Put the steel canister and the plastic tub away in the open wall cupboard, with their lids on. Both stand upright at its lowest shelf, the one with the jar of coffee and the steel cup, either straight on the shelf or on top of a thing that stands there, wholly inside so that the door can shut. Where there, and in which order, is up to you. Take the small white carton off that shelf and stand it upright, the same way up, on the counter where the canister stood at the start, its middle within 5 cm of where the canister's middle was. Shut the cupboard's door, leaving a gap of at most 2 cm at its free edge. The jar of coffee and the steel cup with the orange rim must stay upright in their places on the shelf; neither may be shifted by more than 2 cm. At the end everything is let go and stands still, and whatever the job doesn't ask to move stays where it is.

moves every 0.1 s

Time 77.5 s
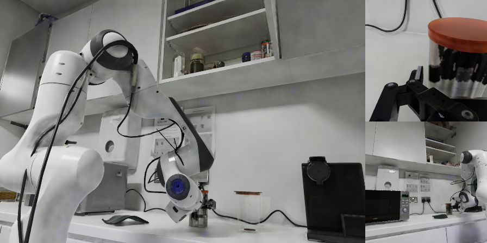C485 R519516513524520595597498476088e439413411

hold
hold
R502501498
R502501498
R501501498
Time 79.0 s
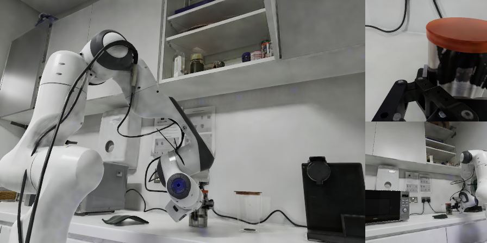C485 R519516513524521595597500476073e438413411

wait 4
R499498499
R499495499
R500484498
R500472497500499500490
R501453496500498500490
R502434496502497500490
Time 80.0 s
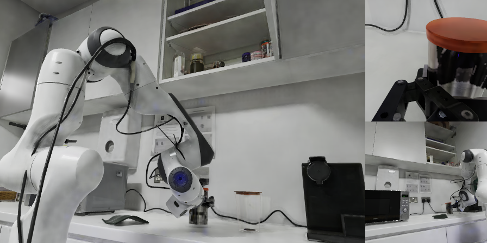C485 R519512512522524594597500477073e437413406

R503418494503496499490
R503409491504496499490
R501429492504497500490
R500430491504497500490
R498431491503496500490
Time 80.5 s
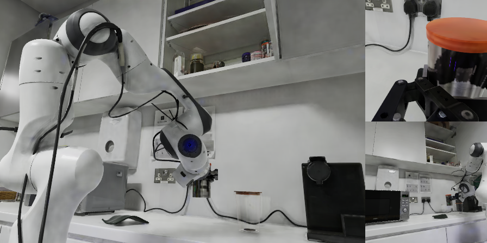C485 R521488509518523596598499482073e431412389

R499424492502495500490
R500415492503495500490
R500412491503496501490
R500413491503497501490
R500415491503499501490
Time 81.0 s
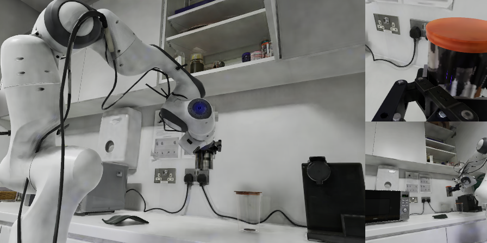C485 R523460506513523596599499486073e425414378

R499417492
R499418493502501501490
R500419493502502501490
R500420493501503501490
R501421494501503501490
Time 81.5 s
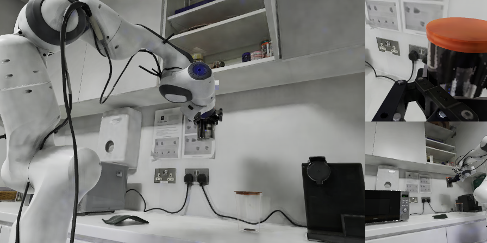C485 R524430502517521596599498483073e419415373

R502422495
R502422495501502502490
R502423497
R502424498500500503490
R503425501499500502490
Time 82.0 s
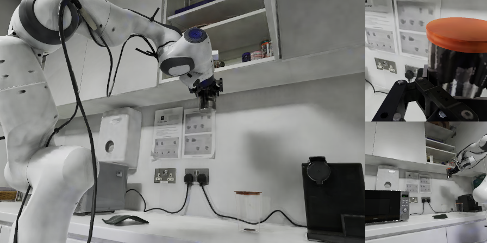C485 R525401498522519596597498478073e416415374

R506426503499501502490
R507427506498501502490
R509427508498501503490
R510427509498501503490
R511426509498501503490
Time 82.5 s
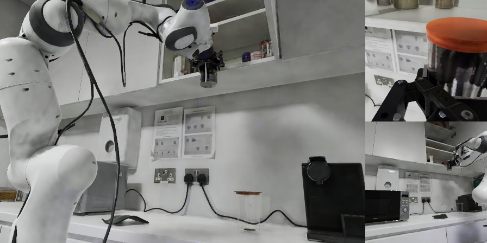C485 R526372497526518595596499473073e418413381

R512427509497501502490
R512427509497501502490
R512435509497501502490
R512443510497501502490
R511460510497501501490
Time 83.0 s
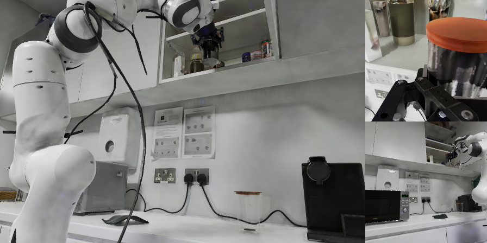C485 R528346496529518594596500470073e426411393

R510473510496500501490
R508487510496500501490
R506496508496499501490
R503501507497499501490
R501503506497498501490
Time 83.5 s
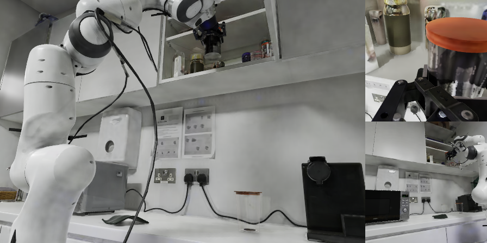C485 R530341498531518593595499469073e431411399

R500504504497498502490
R500504504497498502490
R500503503498499501490
R500502503
R500501502
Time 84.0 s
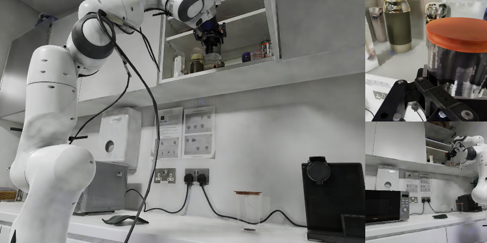C485 R530342499530521593595500470073e433411400

hold
hold
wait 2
R502500502500501500490
R506500505500502500490
R517501512500507500490
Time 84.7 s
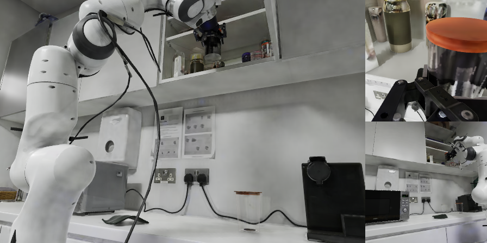C485 R531342499530521593595500469073e434412402

R527501519500512500490
R537499527500516500490
R541497533501517499490
R539496532502515498490
R538495533502514497490
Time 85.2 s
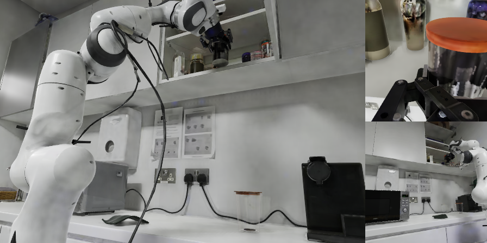C485 R542344507544524587589501455073e439413410

R535494532502512497490
R531493530502510497490
R527494527503508497490
R523495523503506497490
R519495518503504497490
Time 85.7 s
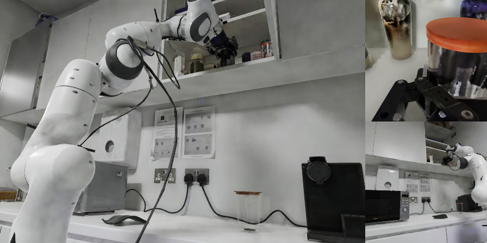C485 R551346517551524583585501447073e449418420

R515494514502503497490
R511493510502503497490
R508496508502502497490
R505499507
R504500506
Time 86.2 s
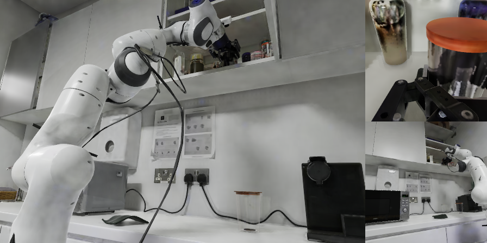C485 R555346520553523582584500445073e453421424

R504501506
R504502506
R505503507
R504503506
R503503506
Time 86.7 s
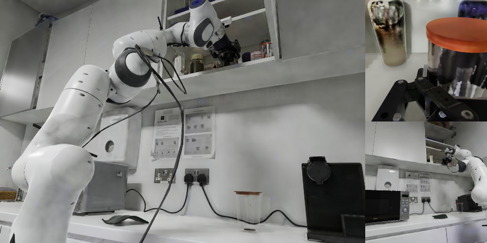C485 R555347521554522581584500445073e454422425

R503503505
R502503505
R502503505
R502503505
R502503504
R501503502
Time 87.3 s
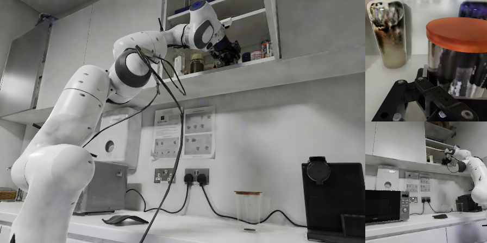C485 R556347522554521582583501445073e453422425

R501503500
R500503499
R500503498
R500503498
R500503498
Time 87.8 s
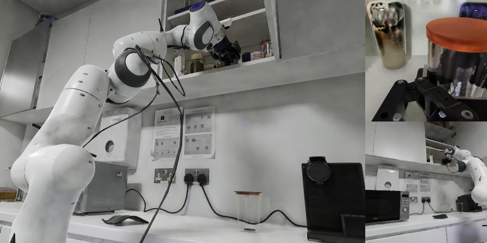C485 R556347523554520582583500445073e453421425

R500503498499499501515
R500503498499499501515
R500503498499499501515
R499501498499499500508
R497497497
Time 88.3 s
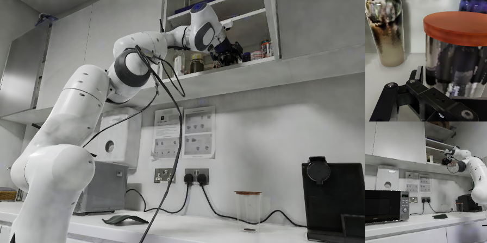C485 R557348523554521581583500445088e453421425

R496496497
R496497497
R497499499
hold
hold
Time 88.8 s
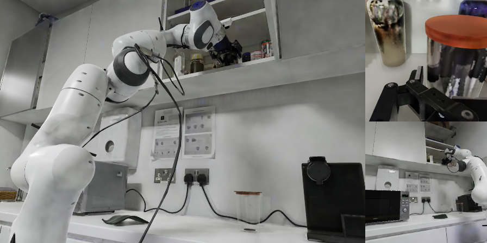C485 R556347522554521582584499445088e452421424

hold
R499500498
R496499495
R490498486
R485497478
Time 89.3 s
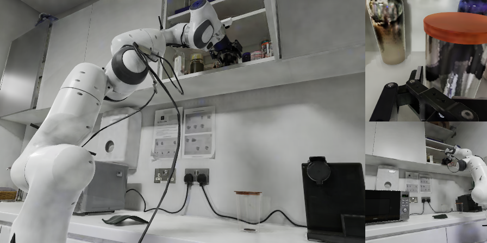C485 R555348520553522582584500446088e450419422

R476497471
R470497465501499500500
R463499472501494499500
R458501480502490499500
R455503496502485499500
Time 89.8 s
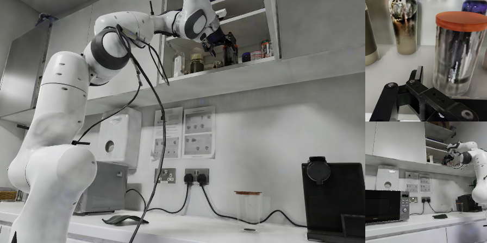C485 R544345511548522585587500451088e439413411

R453504509503481499500
R465504512502485500500
R466503516502485500500
R465501518502483500500
R470499516502485499500
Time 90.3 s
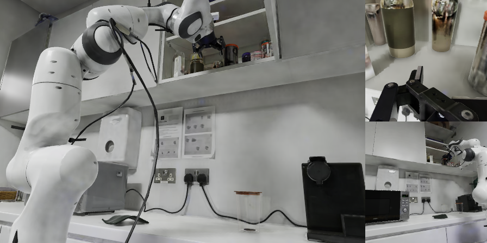C485 R529347516527520594596500472088e435412406

R468497516502484499480
R465496517502483499480
R470496515502485500483
R468494515502485499493
R466493517502484499500
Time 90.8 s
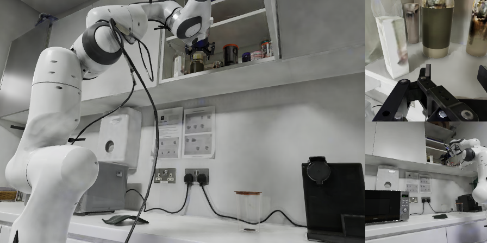C485 R515348522506518598600501494068e435412406

R470492515502486499500
R471492517502486499500
R474492518501488499500
R477493519501489499500
R486494517501493499500
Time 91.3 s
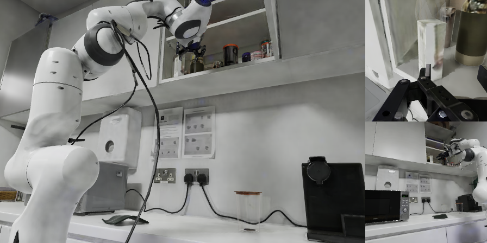C485 R501347526487516598599501513068e435412407

R490495516501495499500
R493495515500496499500
R493495513500496500500
R495495513
R498495512500498499500
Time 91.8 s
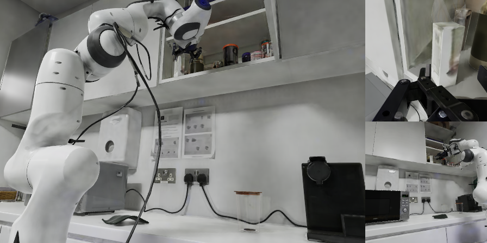C485 R496346529480516597598501521068e436413409

R499496511
R500496511
R500496512500500500500
R500496512
R502496511
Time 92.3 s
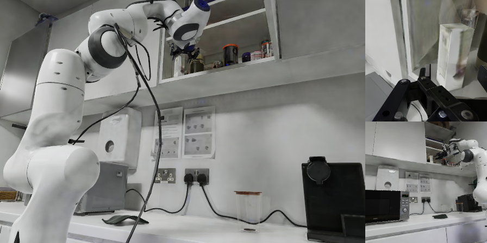C485 R493346530477516596597500523068e436413409

R504496509
R505496508
R506496508
R506496508
R506497508
R506497507
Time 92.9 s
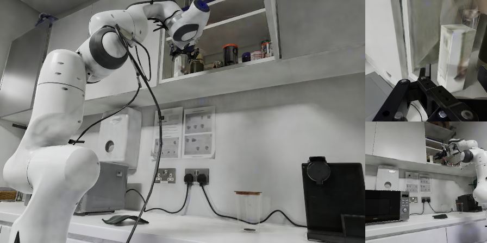C485 R493346532477517596597500523068e437413410

R506497505
R505496502
R504496500
R503497499
R502498498
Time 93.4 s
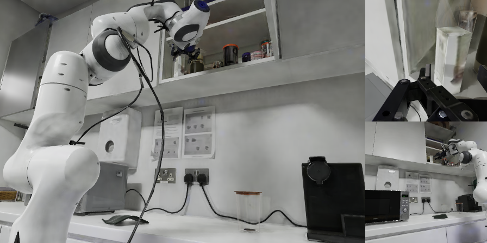C485 R494345533478517596598500522068e438413412

hold
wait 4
R499501502
R498501505
R497501511
R496501516
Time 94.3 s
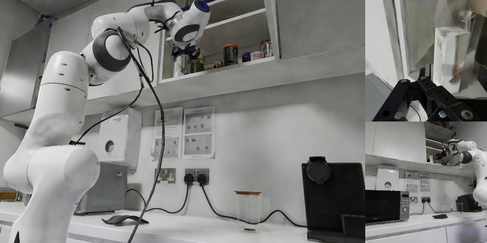C485 R494345533478517596598501522068e438414413

R494500524
R493498528
R494497525
R495496523
R496496520
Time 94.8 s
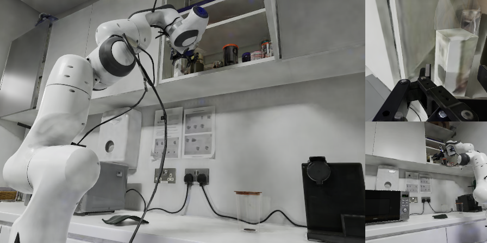C485 R493346541478517596597501523068e440415418

R496495518
R496495516
R496495514
R496496514
R496496514
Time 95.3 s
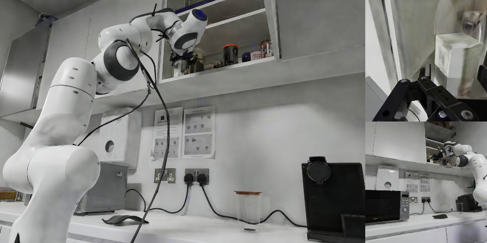C485 R492346545478517596597501523068e442417422

R497496511
R497496510
R497496509
R498496507
R498496506
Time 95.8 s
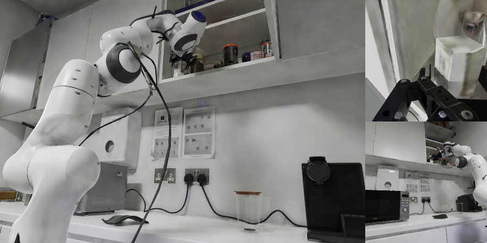C485 R492346547478517596597501522068e443418424

R498496505
R498497504
R499497503
R499497503
R498498503
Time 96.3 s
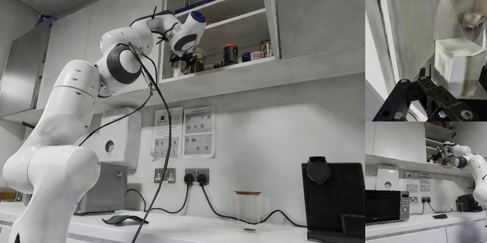C485 R492345548478516596598501522068e443418424

R498499502
hold
hold
hold
hold
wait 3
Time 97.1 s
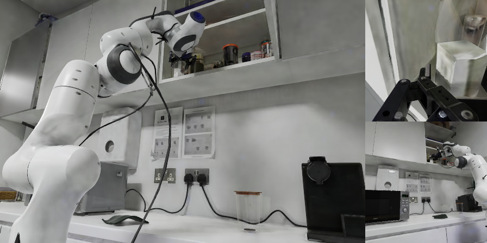C485 R491345548478516596598500522068e443418424

hold
hold
hold
hold
R500500499500500500460
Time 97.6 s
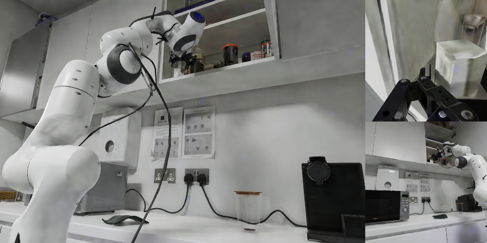C485 R491345548479516596598500522066e443418424

R500500499500499500460
R500500499500499500460
R500500499500499500460
R500500499500499500460
R500500499500499500460
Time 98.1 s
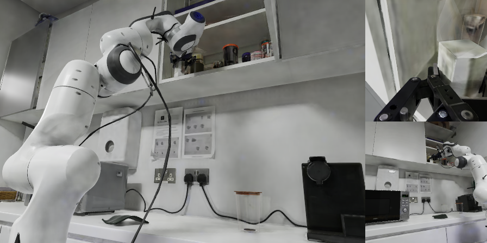C485 R491345548479516596598500522048e443418424

R500500499500499500460
hold
hold
hold
R498500500
R498498500
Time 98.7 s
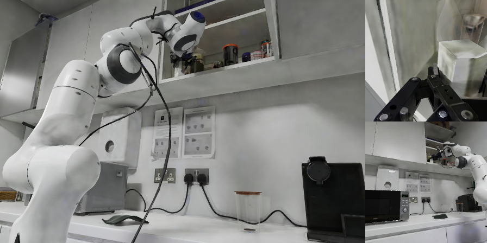C485 R492345548478516596598501522048e443418424

R499496499
R501493493
R503489487
R505488474501502500490
R506487463
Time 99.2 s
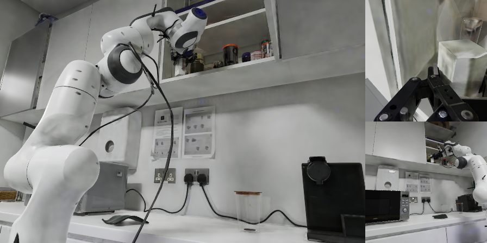C485 R492343544478516596598499522048e444418423

R503491466
R501496459499503501490
R501501454499504501490
R501506450498504501490
R500515448499505500490
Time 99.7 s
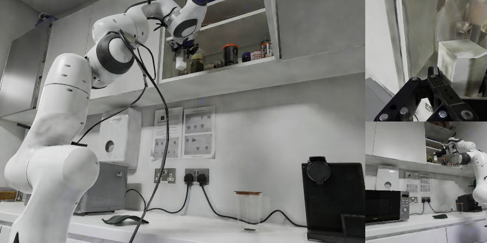C485 R494339530482515597598500518048e439414414

R499524448499505500490
R499527459500505499490
R497538469500504499490
R497548478500504499490
R498551483500503499490
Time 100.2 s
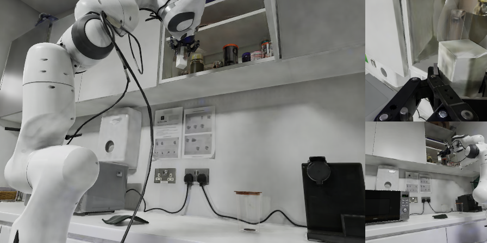C485 R495346518487516598599502513048e429411398

R498556487501503498490
R499559488501503498490
R499561489501504498490
R497548490501503498490
R497547490501503498490
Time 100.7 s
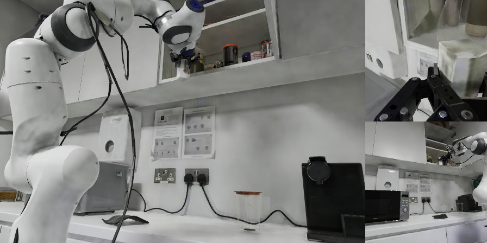C485 R496363516489517598599502511048e422412387

R497548489501503497490
R499552490502503497490
R498543491502503498490
R499544491502503498490
R499546491502503498490
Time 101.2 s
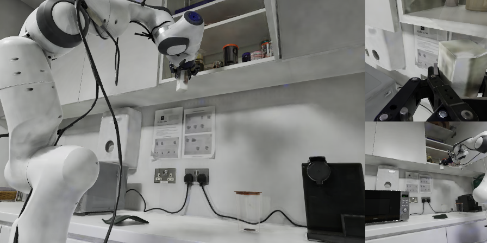C485 R497378514491518598600502509048e418413380

R500551491502503498490
R500542492502502498490
R500543492502502498490
R502545493502502497490
R504550493502502497490
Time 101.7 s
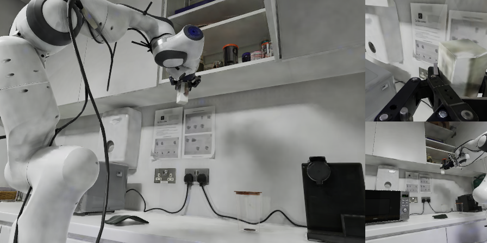C485 R498392513492517598600502508048e415414376

R503541493502502498490
R503542493502502498490
R503544494502502498490
R503549494502502497490
R502541495501501498490
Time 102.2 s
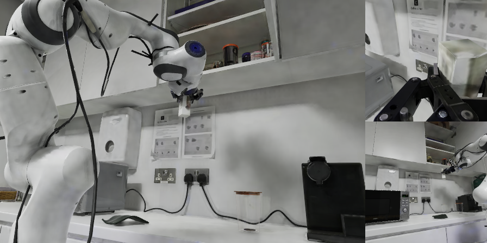C485 R501407513493517598600502507048e415415374

R502542495
R502543496
R503548496502501497490
R502540497502501497490
R502542497501501497490
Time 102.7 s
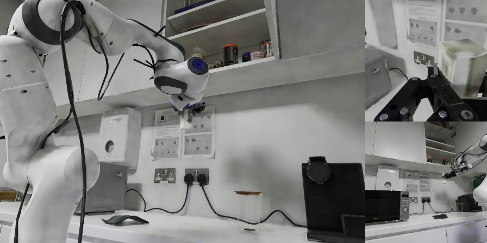C485 R503421512493516598600502507048e416415374

R503544498501501497490
R505550498
R504542499
R505544499
R504546500
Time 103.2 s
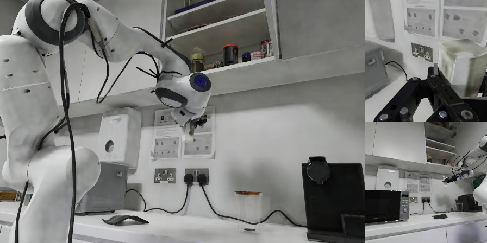C485 R505435512493515599600502507048e418415374

R505551500
R503543500
R503545500
R503546501
R503551500
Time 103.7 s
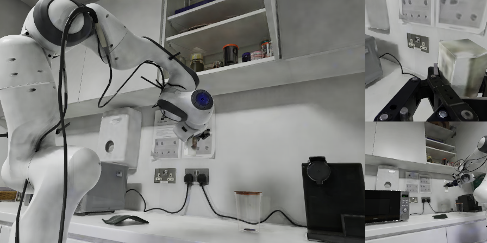C485 R509450512495515599600501505048e422414377

R500542500
R500543500500500498490
R500544501500501498490
R501550501500502498490
R499542500
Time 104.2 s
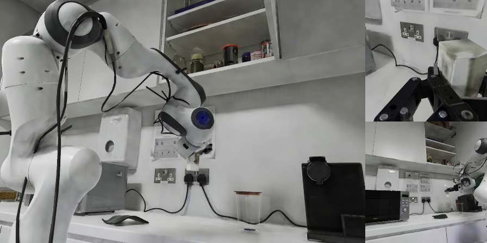C485 R512465512498516599600501502048e425413382

R499544500500502498490
R501545500500504498490
R502550500500505498490
R499542500500504498490
R500544500499505498490
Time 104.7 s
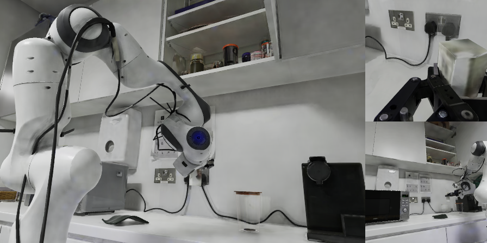C485 R515479512505515599600501495048e429412388

R501545500499507498490
R502550500499509498490
R499542499499507498490
R499545499498507498490
R499546499499506498490
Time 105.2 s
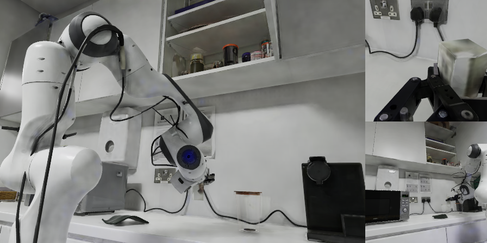C485 R519492513517515597599502483048e432411396

R499545498499506498490
R497546498498504498490
R495542498498503498490
R493537499
R492531499
